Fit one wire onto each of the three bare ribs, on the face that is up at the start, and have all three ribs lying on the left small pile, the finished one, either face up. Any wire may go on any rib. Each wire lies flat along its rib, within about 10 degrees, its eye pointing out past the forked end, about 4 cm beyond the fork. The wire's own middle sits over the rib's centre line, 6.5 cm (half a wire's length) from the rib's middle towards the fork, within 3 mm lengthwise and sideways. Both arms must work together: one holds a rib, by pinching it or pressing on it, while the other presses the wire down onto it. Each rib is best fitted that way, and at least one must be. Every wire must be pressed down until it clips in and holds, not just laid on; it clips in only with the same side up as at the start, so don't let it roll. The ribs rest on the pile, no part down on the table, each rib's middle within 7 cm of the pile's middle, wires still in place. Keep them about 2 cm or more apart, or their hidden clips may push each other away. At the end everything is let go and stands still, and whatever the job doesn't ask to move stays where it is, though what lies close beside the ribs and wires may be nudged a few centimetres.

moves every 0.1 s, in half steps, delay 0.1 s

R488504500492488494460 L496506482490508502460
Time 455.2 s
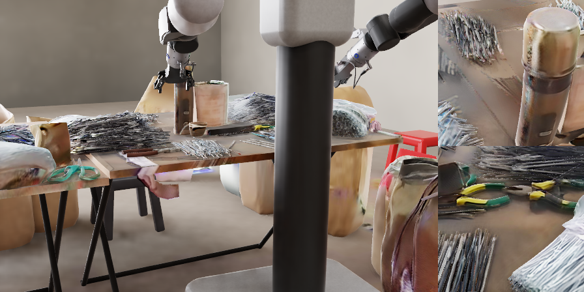C512 R579535620463558572589498547071e634464506 L470535607485559580598497521070e492482475

R474506498484476488460 L490512464480516506460
R468496506484472486460 L482508456476520510460
R468496508484472486461 L484510454474520510469
R466496508484472486473 L484510452474522510481
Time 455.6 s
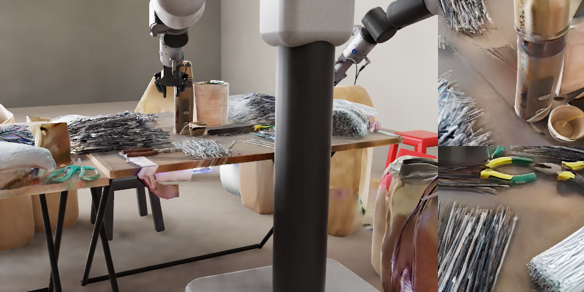C512 R575537619459571558580498560019e640468513 L468539599491570571600503509021e485479473

R464498508484470488491 L486510452474522510493
R462496508484470488500 L482510452474522510500
R466498508484472486500 L484510452474522508500
R466500508484472486500 L482510452474522510500
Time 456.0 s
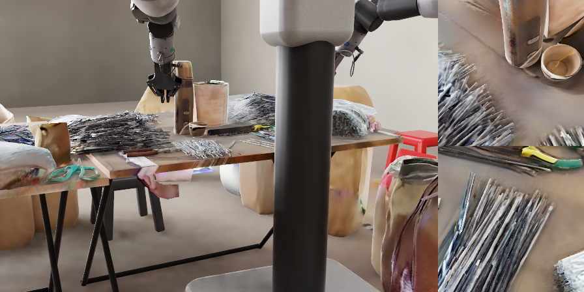C512 R568539618457582537566501575000e646475530 L465542588497582557599509492006e472473472

R468500510484470486500 L484510454474522510500
R468500510484470486500 L486510452474524510500
R470502512486472486500 L486510454474524510500
R468502510484472486500 L486512452472524508500
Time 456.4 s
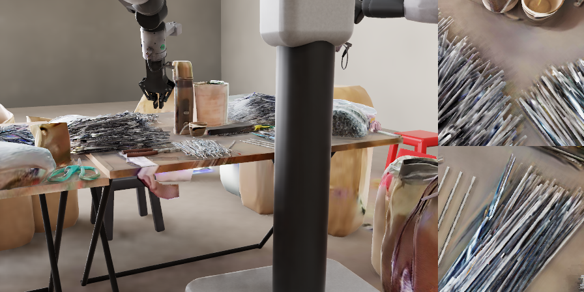C512 R562540617460590516550507587000e648479555 L462545578499592539596512475006e460465473

R470502510484472486500 L486514452472522508500
R482502520486472480500e508408702 L482516450472522510500
R484506518484468478500e478410686 L480518448472522510500
R488504532488468478500e452420658 L478518448472522510500
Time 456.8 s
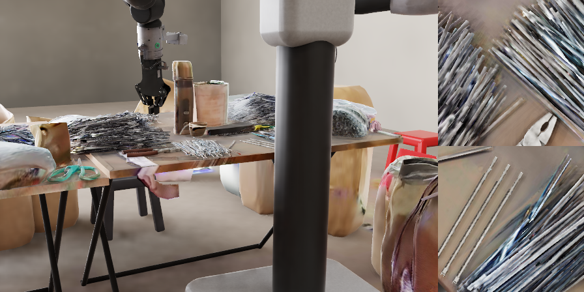C512 R554541614465594493532519593000e649471585 L460548567499598521590510457006e448457479

R480500530488470480500 L478518448472522510500e448458544
R474496528488472484500 L478516448472522510500e454462546
R468498518486474486500 L478514452474520510500
R478498516494484492500 L484510472484512506500
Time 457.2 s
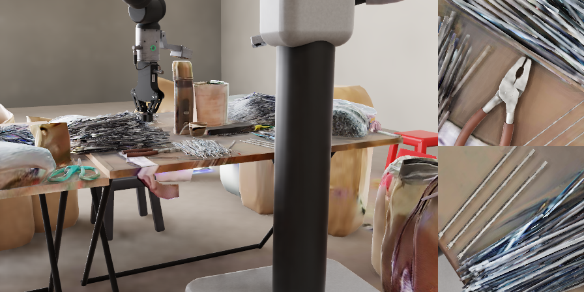C512 R551542616481595475515528595000e637459609 L457551557494600501581505441006e439450486

R482498512494486494500 L488508478486510506500
R486502502490486492500e448464542 L486508474486510506500
R484502506494486492500e448462540 L488508476488510504500
R488500510496488494500 L488508480488508504500
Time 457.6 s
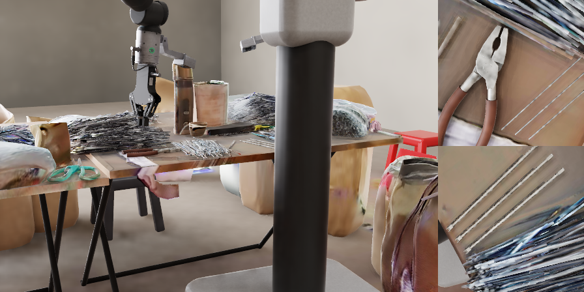C512 R547543617489594467507534594000e627454618 L455553551491599492575502434006e436449491

R492500506496492496500 L490506486492504504500
R492502504496492494500 L492502496
R488502502494488494500 L496502498
R484502502492488494500e444468524 L496502498
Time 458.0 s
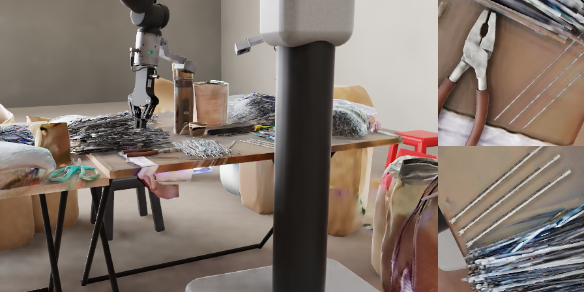C512 R546543617495593462501538593000e619450622 L454554549489599488573500432006e435448492

R486502504492488492500e440466522 L496502498
R492502510496488494500 L496502498
R494500508500494498500
hold
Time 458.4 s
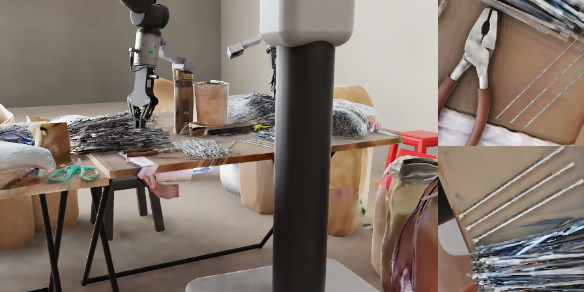C512 R543543617501590457496543590000e610446626 L454554549488599488573500432006e435448492

hold
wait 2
L504510506502516496500
L508520514502530494500
L508522514502534494500
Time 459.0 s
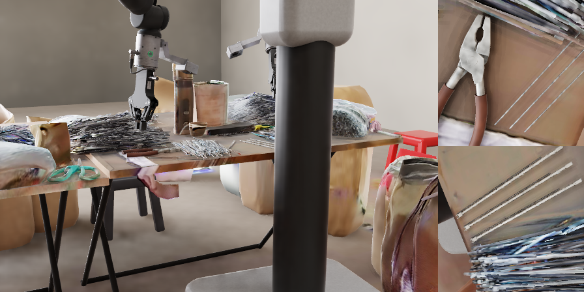C512 R543543617502591458496542590000e609445626 L454555550489599489568500426006e435448493

L510522516504534492500
L510524514502534492500
L508524514502532494500
L510524516502532492500
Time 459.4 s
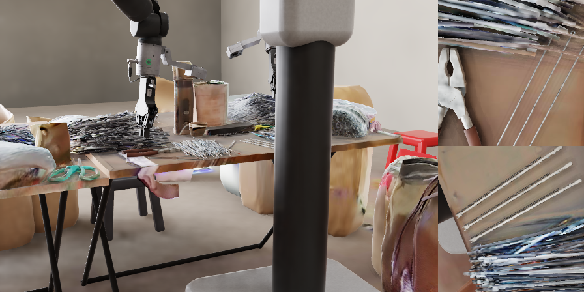C512 R543543617502591458496542591000e609445626 L456560553492600494547499412006e434449495

L510524514502534492500
L504514508502520496500
L506512506502516496500
L508514510502520496500
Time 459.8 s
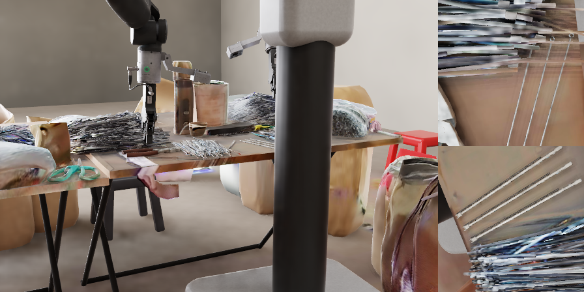C512 R543543617502591458496542591000e609445626 L458564555496600497528498404006e434451496

L506514510502520496500
L504508506502512496500
L502508504500510498500
L504510508500514498500
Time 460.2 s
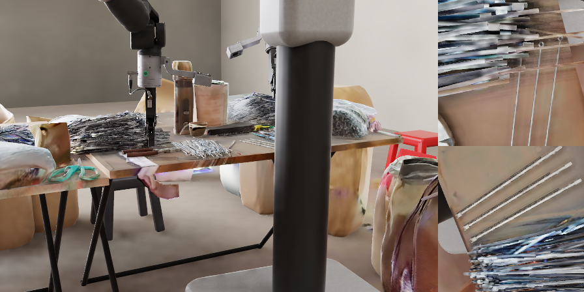C512 R543543617502591458496542591000e609445626 L459567557498600499517499401006e435452497

L506510508502516496500
L504510508502516496500
L502508506500510498500
L502504504
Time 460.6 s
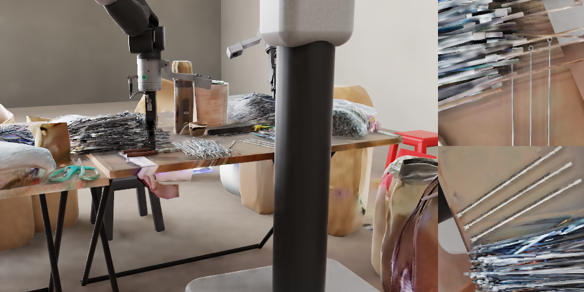C512 R543543617502591458496542591000e609445626 L460569558500600500506500400006e435453498

hold
hold
hold
L506508500
L510516500
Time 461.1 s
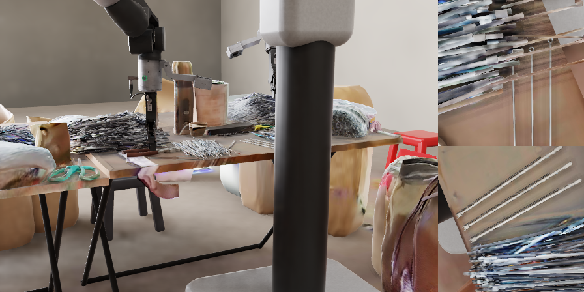C512 R543543617502591458496542591000e609445626 L460569559500600500505500400006e435454498

L510514498
L504512500
L502514500
L504514500
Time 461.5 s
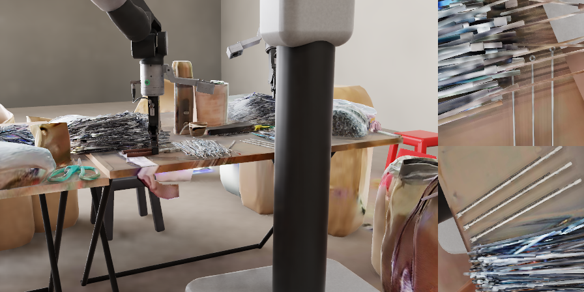C512 R543543617502591458496542591000e609445626 L462572559500600499505499400006e436456499

L504512500
L502512500
L500510500
L500508500
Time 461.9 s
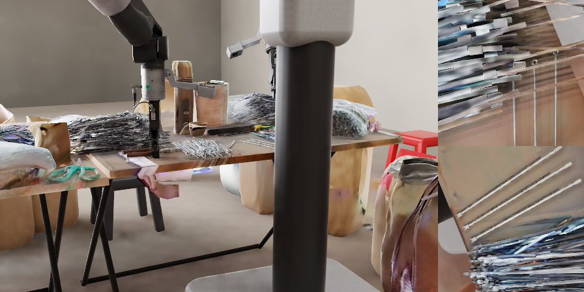C512 R543543617502591458496542591000e609445626 L462574559500600499505499400005e437458499

L500506500
L500504498
L500504498502500500505
L500504498502500500505
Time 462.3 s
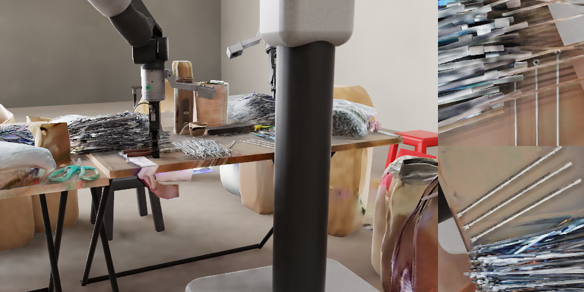C512 R543543617502591458496542591000e609445626 L462575559500600500505500400003e437458499

L500504498500500500505
L500504498500500500505
L500504498500500500505
L500504498500500500505
L500504498500500500505
L500504498500500500505
L500504498500500500505
L500504498500500500505
L500504498500500500505
L500504498500500500505
L500504498500500500505
L500504498500500500496
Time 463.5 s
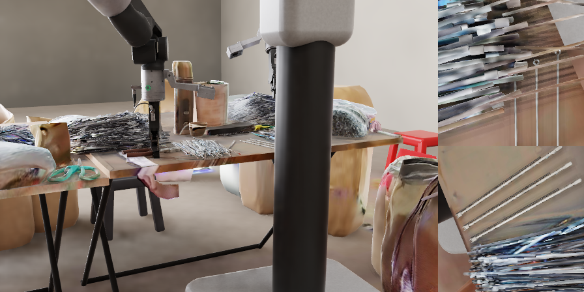C512 R543543617502591458496542591000e609445626 L462575559501600500505500400003e437458499

L500504498
hold
hold
L500502498
L500500498500500500509
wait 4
R494506496500500500507 L500496496500500506500
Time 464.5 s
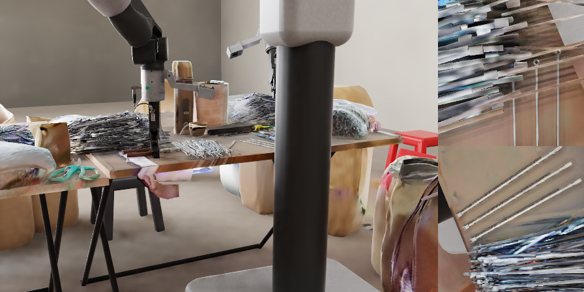C512 R543543617502591458496542591000e609446626 L462575559501600500505500400001e437458499

R488514492 L498494496500500510500
R484520486 L490494488500496506500
R482520486 L478494482500492502500
R480520486 L464488478498490508500
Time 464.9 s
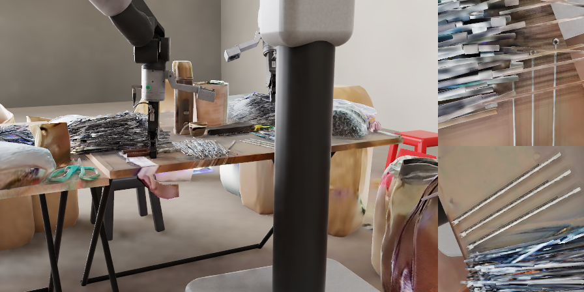C512 R541546616502591458496542591000e607447626 L459575557496600500507500400001e437457498

R480520486e472504500 L460482478498490514500
R480520484e472502500 L476470486500498508500
R484520490 L484458490
R482520488 L504454506502510498500
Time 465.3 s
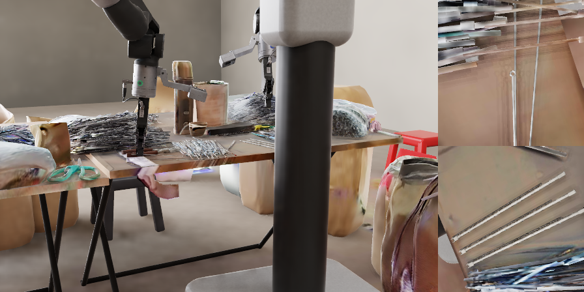C512 R536551614502591458496542591000e602450625 L451570552489599498512499401001e435452497

R482522486 L524456518502518498500
R484520486 L550470532502522496500
R484516488 L564482542500522496500
R486512488e478498500 L564490540500520496500
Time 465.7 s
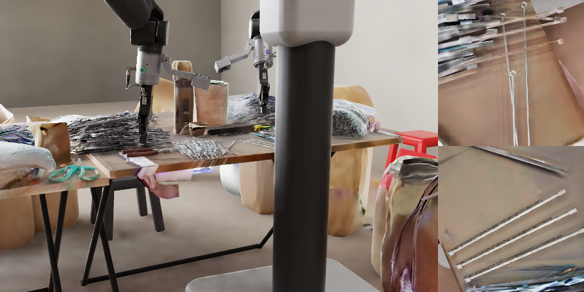C512 R534555612502591458496542591000e598452624 L458564556489599498498498400001e434451498

R486512490e478496500 L564492542502520494500
R492514496 L568494542502522494500
R490514494 L574492546502524494500
R492510492 L550494530502514496500
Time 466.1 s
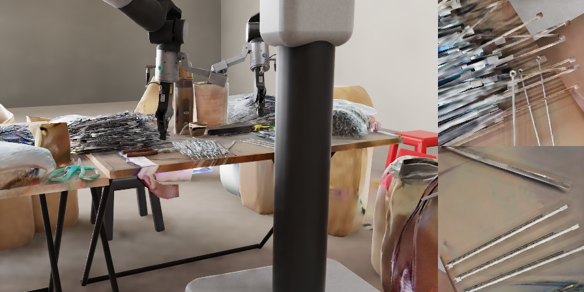C512 R531557611502591458496542591000e595452624 L468563563491600499485498401001e436458502

R492510492 L548494532502514496500
R490512492 L558494536500520496500
R488514488e478500498 L570494544500524496500
R492510492e482494500 L540498528500514498500e502514542
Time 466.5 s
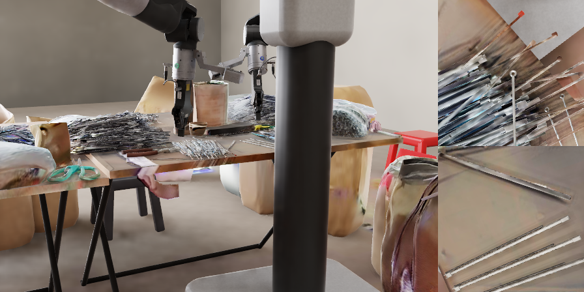C512 R529559609502591458496542591000e593453623 L479563570493600500472498404001e439465507

R496508498 L542498528502514498500e500508546
R490510496 L546498536500520500500
R488514490 L564498542500522496500
R492510490 L538498528502514498500
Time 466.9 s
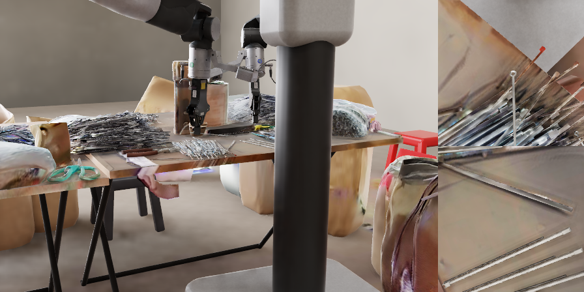C512 R527561609502591458496542591000e590453623 L489562576495600500460498409001e441469517

R494510492 L540502522500514498500e506506546
R490512492 L556506524498520498500e512510562
R488516490 L566504536500524498500
R494510492e482500496 L540502522500514498500
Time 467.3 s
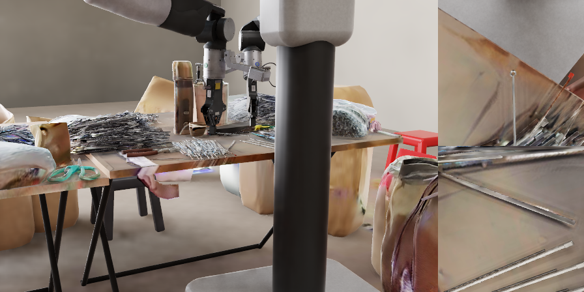C512 R526563608502591458496542591000e587455622 L499563581496600500448498415001e444473526

R494510492e484498496 L542506520500512498500
R492512498 L556510522500520498500e520502562
R488514492 L572510526500524498500e526500576
R494510490 L536504522502514500500
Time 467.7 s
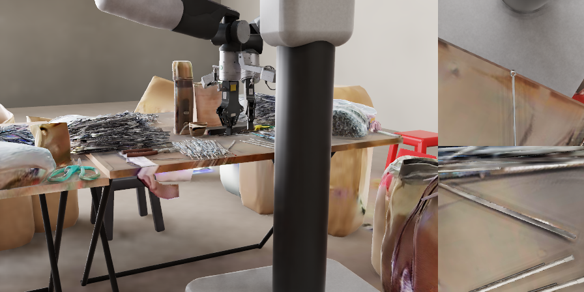C512 R524565607502591458496542591000e584455621 L510565585498600500438499422001e449475536

R496510492 L538504518500514498500
R494512494 L546508516500516498500e524496554
R494512492 L552506518500516498500e524490560
R496510492 L534506520500514502500
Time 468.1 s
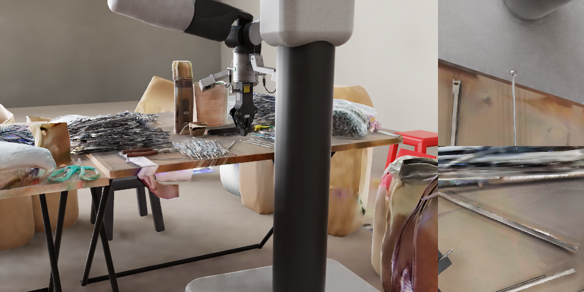C512 R522567606502591458496542591000e583457620 L519566588500600500429500429001e453475546

R498506494 L520502512500508500500
R500506494 L518502506500506498500
R500508496 L518504508500506500500e508482538
R500508496 L520504508500506500500e510476544
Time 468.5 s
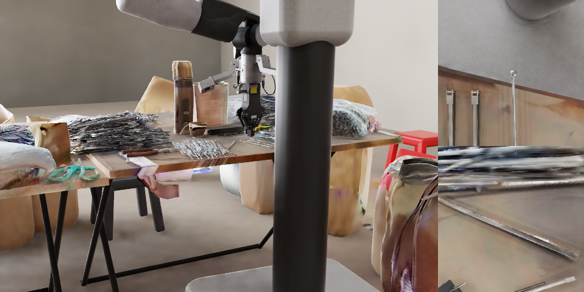C512 R522568605502591458496542591000e582458619 L524567590500600499425500434001e457475551

R500506496 L510500514502506502500
R500506494 L512502508502504500500
R502506494 L514502504500504498500
R502504494 L514502504500504498500e508480530
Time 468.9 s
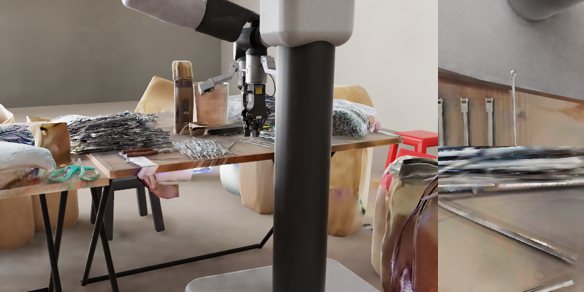C512 R522570605502591458496542591000e581458618 L527567592500600500423500437001e459472558

R500504496 L514502506500504500500e508476536
R500504498 L502500510
R500502496 L502500504
R500502496
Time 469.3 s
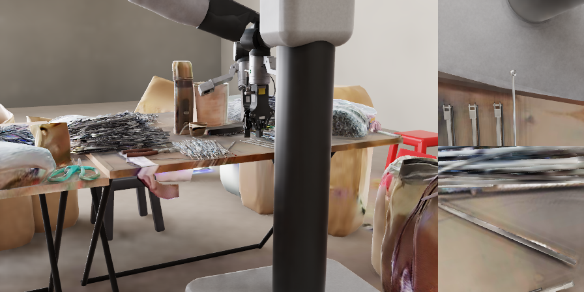C512 R522570605502591458496542591000e581459618 L529568592500600500421500439001e460470562

R500502496
R502500496
hold
hold
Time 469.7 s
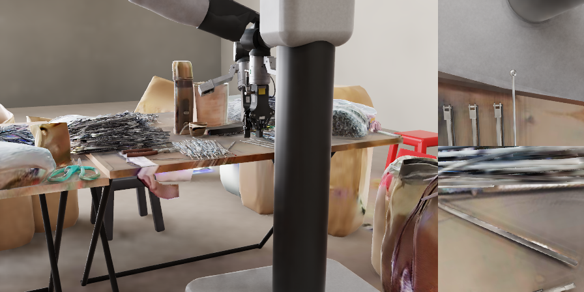C512 R522570605502591458496542591000e580459618 L529568592500600500421500439001e461470562

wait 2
R498504500 L510506498
R496506502500498500500 L518510496
R496506502 L520510494
R496506500 L516510496e512490518
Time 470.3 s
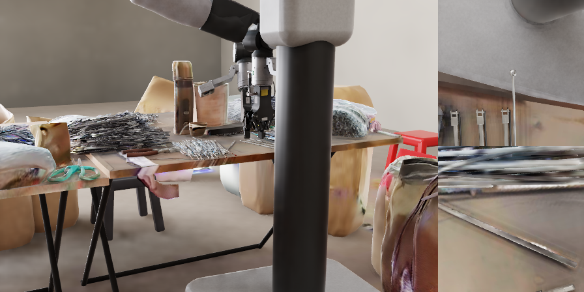C512 R522571605502591458495542591000e580459617 L532569592500600500421500438001e462470563

R498506500 L512510496e510486522
R500504500 L502504502
R498506500 L500506500
R498506500 L500508500
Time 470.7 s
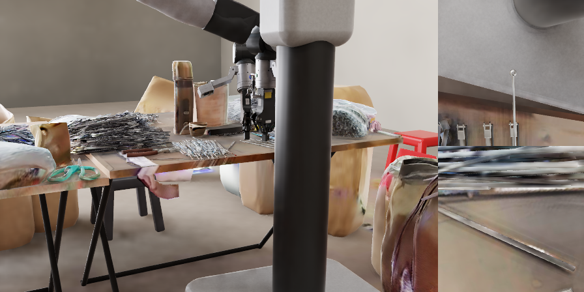C512 R522572605502591458495542591000e579460617 L534570592500600500421500438001e464469565

R500508498 L500508498e504490512
R500508498 L502508498e504488514
R498508498 L498506504
R498508500 L498506500
